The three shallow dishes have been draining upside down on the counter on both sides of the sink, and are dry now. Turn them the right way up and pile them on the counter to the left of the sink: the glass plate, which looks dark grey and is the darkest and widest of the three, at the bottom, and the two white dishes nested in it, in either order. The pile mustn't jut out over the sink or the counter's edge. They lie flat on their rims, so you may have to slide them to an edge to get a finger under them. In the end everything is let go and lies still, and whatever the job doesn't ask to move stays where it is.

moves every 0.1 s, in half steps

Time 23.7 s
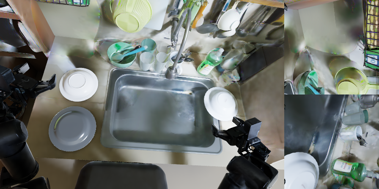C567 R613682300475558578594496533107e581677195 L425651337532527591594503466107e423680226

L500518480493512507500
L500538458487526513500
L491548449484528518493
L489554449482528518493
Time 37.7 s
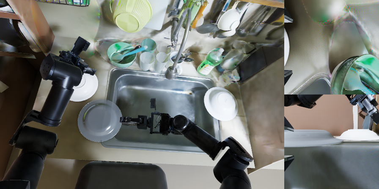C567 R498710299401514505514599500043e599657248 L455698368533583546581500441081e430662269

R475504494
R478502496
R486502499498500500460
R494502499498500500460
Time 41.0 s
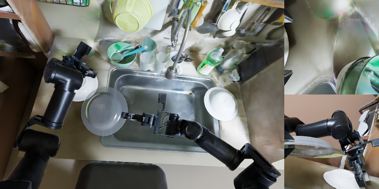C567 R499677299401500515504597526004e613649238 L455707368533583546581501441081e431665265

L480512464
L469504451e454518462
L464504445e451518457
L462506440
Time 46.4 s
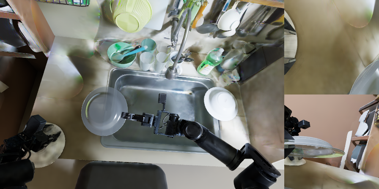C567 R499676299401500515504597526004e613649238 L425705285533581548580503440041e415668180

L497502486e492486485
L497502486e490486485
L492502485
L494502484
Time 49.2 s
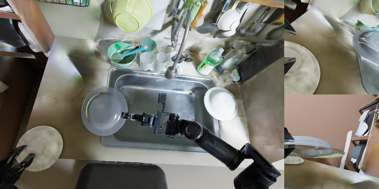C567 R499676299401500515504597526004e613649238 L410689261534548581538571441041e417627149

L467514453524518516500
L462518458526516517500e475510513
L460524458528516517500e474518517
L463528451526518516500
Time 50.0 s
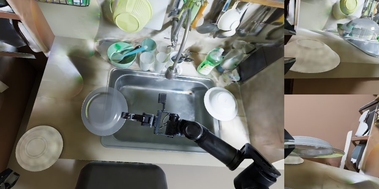C567 R499676299401500515504597526004e613649238 L396699242546525585506595469041e412640156

L485518489517510510500
L494520503513508509500
L500528502515510509500e477500512
L502528504515510507500e473498515
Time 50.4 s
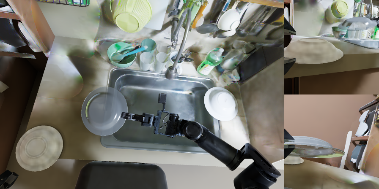C567 R499676299401500515504597526004e613649238 L394703241550518585497598481041e409642159

L506522495506508503500
L506516501504504502500
L507514507504504504500
L509514509504504502500
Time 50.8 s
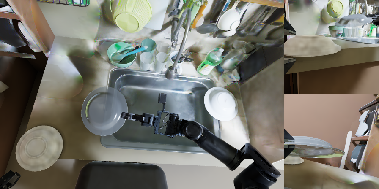C567 R499676299401500515504597526004e613649238 L394707241552516584494599484041e407642160

L507514509504504502500
L507514509504504502500
L507512509504504502500e489500507
L507510507e489498507
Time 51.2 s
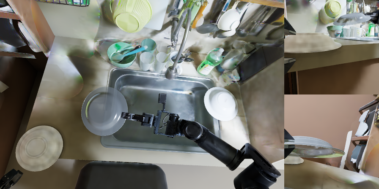C567 R499676299401500515504597526004e613649238 L395709243553515583492599487041e406643162

L506506501
hold
hold
hold
R500500500530500495497
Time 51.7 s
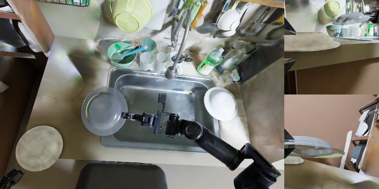C567 R499677299401501515505595530004e613649237 L396709243554515583492599487041e406643162

R500500500559500492497
R500496496581500490497
R499500494597500484497
R499498492601498484497
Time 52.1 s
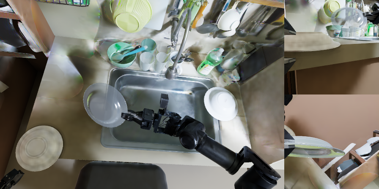C567 R500676300401501515513556581004e614650235 L396709243554515583493599487041e406643162

R499500492601498486498
R499502494601500486498
R498506496601500486497
R498504498601500486498
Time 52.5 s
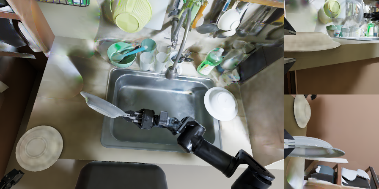C567 R499676298401501514514481597004e612654233 L396709243554515583493599487041e406643162

R500502500601502486497
R502498504603502488498
R500498504603500488498
R501496506587500489498
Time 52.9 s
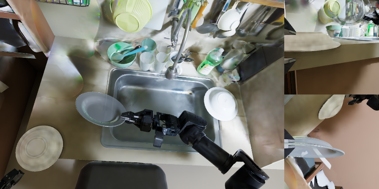C567 R499677298401502514507418556004e609656235 L396709243554515583493599487041e406643162

R503492506571502491498
R503490506538502498497
R500490500508500503498
R498496500
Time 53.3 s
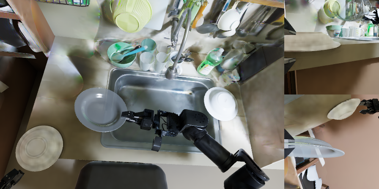C567 R500676299401501515504407535004e608657235 L396709243554515583493599487041e406643162

hold
hold
hold
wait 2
R493508511500502498497e494504505
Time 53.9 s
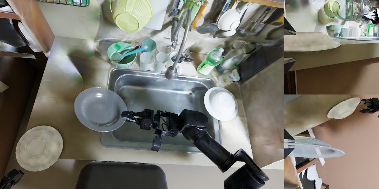C567 R499676299401501516505407535004e607657236 L396709243554515583493599487041e406643162

R470534539501508490497e476514521
R437562577506516479497e450524543
R410574602509520473497e426528564
R393572613513520469497e407524578
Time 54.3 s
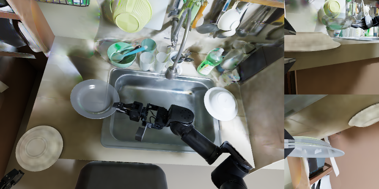C567 R487691316406516529493405531004e597661244 L396709243554515583493599487041e406643162

R387560616516520464497e396514583
R389536612521520466497e394502581
R399512597523518472497e403492570
R421496572520512478497e421486554
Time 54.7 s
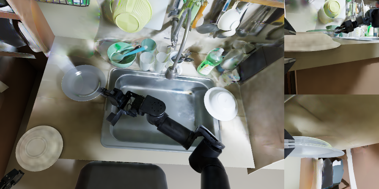C567 R467699337417532545475406521004e578662258 L396709243554515583493599487041e406643162

R450490543515506484497e451488533
R480492520507504493497e479494514
R497498506
hold
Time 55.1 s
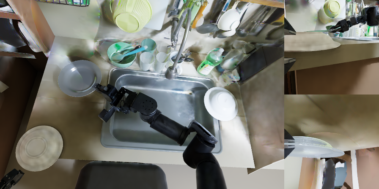C567 R462699341419534548471406518004e572661262 L396709243554515583493599487041e406643162

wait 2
R498500502
R494502503
R490504503
R492504503
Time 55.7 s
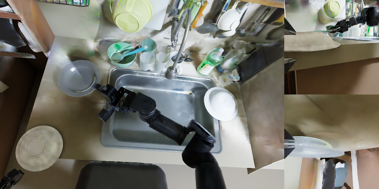C567 R461699341420534549471406518004e571661262 L396709243554515583493599487041e406643162

R494504501
R494506501
R494508501
R496510500
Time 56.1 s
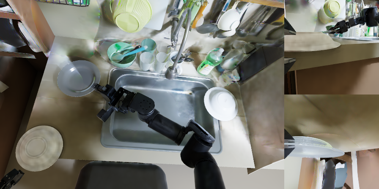C567 R461701342420534549471406518004e570661262 L396709243554515583493599487041e406643162

R498510500
R500510498e501492508
R500506498e503492508
R502506502
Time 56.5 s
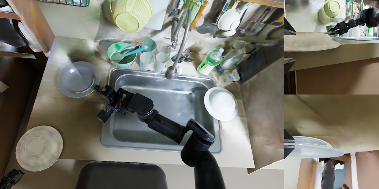C567 R460702341419534548471406517004e570661263 L396709243554515583493599487041e406643162

R502506504
R502510502
R500508500
R500510498
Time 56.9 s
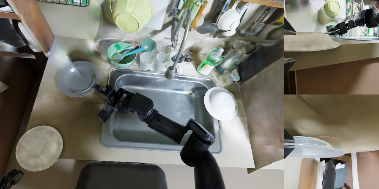C567 R460703342419533549472406517004e569661263 L396709243554515583493599487041e406643162

R500514498
R502518498
R502516498
R504514496
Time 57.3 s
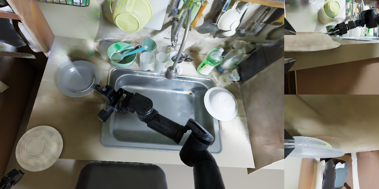C567 R460703342419532549472405517004e569661263 L396709243554515583493599487041e406643162

R504514496
R504514496
R504512496
R504512496
R500500500500500500497
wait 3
R500498500500500498527
R500496500498498498527
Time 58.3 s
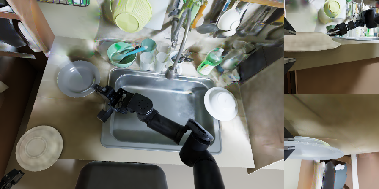C567 R460704342419534549471406517009e568661263 L396709243554515583493599487041e406643162

R510488495500500500522
R521488492500500500507
R525490489
R525490489
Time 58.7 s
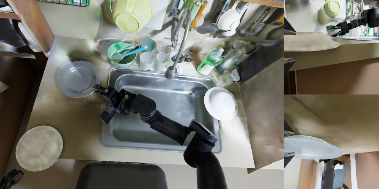C567 R463702340419534548471406517031e572661262 L396709243554515583493599487041e406643162

R529482487
R533478487
R541464484500502500505
R546454477500502500505
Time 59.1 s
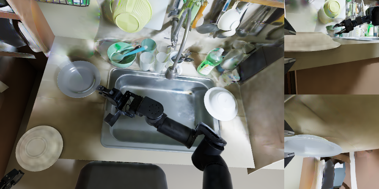C567 R470697335419534548470406517034e582660259 L396709243554515583493599487041e406643162

R548444477500502502508
R546444477500500502505
R529464489
R512486499
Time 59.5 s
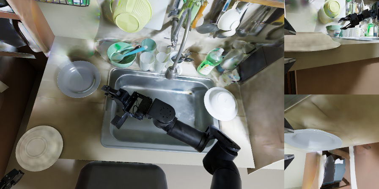C567 R477689332419533548471406517039e590658256 L396709243554515583493599487041e406643162

hold
hold
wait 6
R498500502500504502500e497506494
R496500502499512506500e492522481
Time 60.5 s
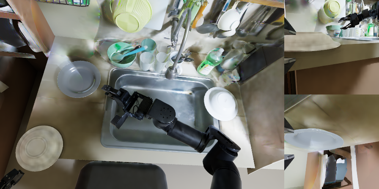C567 R477689332420533549472406518039e591658255 L396709243554515583493599487041e406643162

R496500498497522514500e482540462
R504498496494534521500e476556440
R520502496490544525500e470564421
R544508494489552527500e464566405
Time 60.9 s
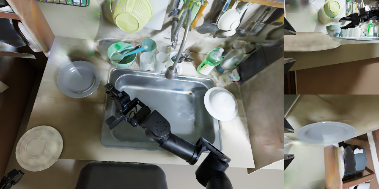C567 R481687334433524570492404525039e585669242 L396709243554515583493599487041e406643162

R571516491487558527500e463560393
R595526484484562526500e463552389
R610534479482560520500e465540393
R610538471483554516500e470526404
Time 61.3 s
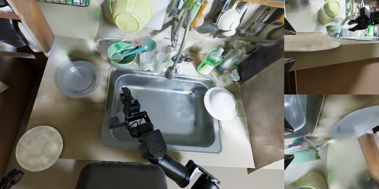C567 R502691333464523590519407532039e579678223 L396709243554515583493599487041e406643162

R594534470487544511500e476516424
R558524476491526507500e485508451
R523510488496510502500e492504477
R506502497
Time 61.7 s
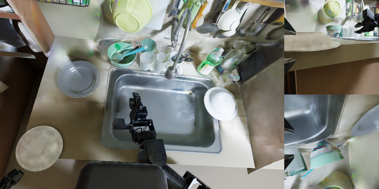C567 R512695329478527594528410533039e576680214 L396709243554515583493599487041e406643162

hold
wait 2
R526504516500510498500e494502503
R596512553503534494500e483504514
R687520584507564487500e471506529
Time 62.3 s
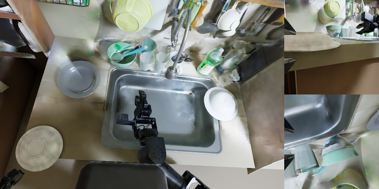C567 R526698336495526596530408527039e574681216 L396709243554515583493599487041e406643162

R764526582508588481500e460506542
R802530544506602475500e451504549
R802534484499608474500e447500554
R764536429491602475500e449498551
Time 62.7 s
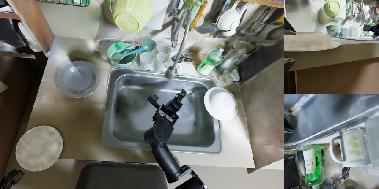C567 R586704338565518574523403504039e565681224 L396709243554515583493599487041e406643162

R701534397486588477500e454494545
R632526396484568482500e463494536
R567518431489540489500e476496523
R523506474496516496500e489498511
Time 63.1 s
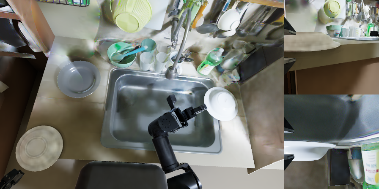C567 R610709321590514540513401506039e559680230 L396709243554515583493599487041e406643162

R504502496
hold
hold
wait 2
L507504511
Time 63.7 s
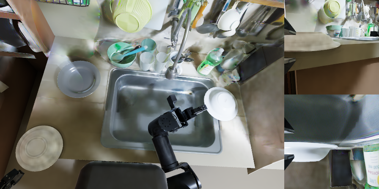C567 R610709321591515539514401506039e558680231 L396710243554515583492599487041e406644162

L516506520
L521506524
L518506522
L516504518
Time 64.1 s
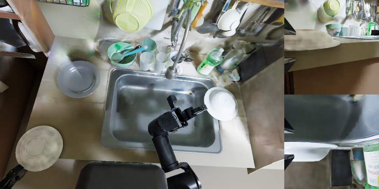C567 R610709321591515539514401506039e558680231 L399711247554515583492599487041e407646163

L514502515
L509502507502500500460
L504500504502500500460e494494501
L502500500500500500473e492492499
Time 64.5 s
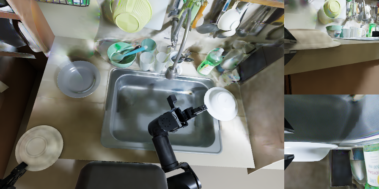C567 R610709321591515539513401506039e558680231 L400711249553513584493599489012e407646163

L504504496498502500489
L504506496498502500489
L504506496498502500489
L504472502501500494490
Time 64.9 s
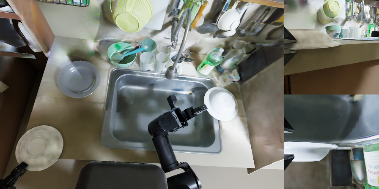C567 R610709321591515539513401506039e558680231 L400711249554513583493599489012e406646163

L507436505507500485490
L510408519504498479490
L513404527498498478494
L518396534494498477500e480454486
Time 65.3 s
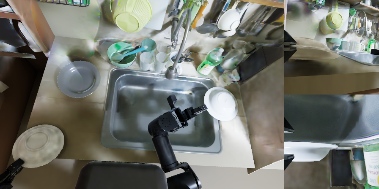C567 R610709321591515539513401506039e558680231 L403693253554506584509599487004e406641161

L522394538489498473500e471440487
L514432521494502482500
L504478504
L498492502
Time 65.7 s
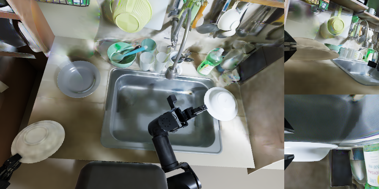C567 R610709321591515539513401506039e558680231 L406684257555505583518597482004e402634159

L498490504
L498490504
L498490504
L498490504
L498492502
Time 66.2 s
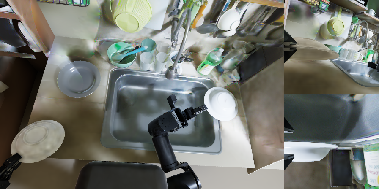C567 R610709321591515539513401506039e558680231 L406683257555504583518597483004e402634159

L498496502
hold
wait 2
L509494529495498492498
L518488557490496485498
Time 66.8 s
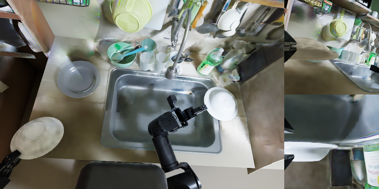C567 R610709321591515539513401506039e558680231 L406681262553503585522596482004e401634160

L528492556488498485498
L529496553488498485498
L530492559488498483498
L530492555490500485498
